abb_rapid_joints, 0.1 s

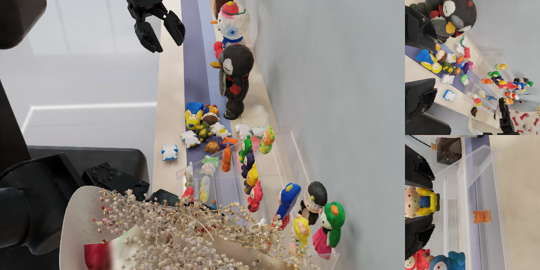R joints 5 -51 55 -104 134 20 53, 373 -267 91, 88 -14 -45, 15 99 -2, 46. L joints 8 100 -67 -115 40 -38 3, 223 274 186, 51 -65 -56, -79 -62 0, 48. Camera 336 -638 681, -2 75 -66, 100 3 0
T_ROB_R: MoveAbsJ [5.2,-51.0,55.0,-103.7,134.2,20.1,53.5], vmax, fine, tool0;
T_ROB_R: g_MoveTo 45.7;
T_ROB_L: MoveAbsJ [7.7,99.8,-66.7,-114.7,40.4,-38.5,3.0], vmax, fine, tool0;
T_ROB_L: g_MoveTo 48.1;

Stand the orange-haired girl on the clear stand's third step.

T_ROB_R: MoveAbsJ [5.1,-50.9,55.0,-103.5,133.0,19.7,52.8], vmax, fine, tool0;
T_ROB_R: g_MoveTo 38.7;
T_ROB_L: g_MoveTo 49.1;
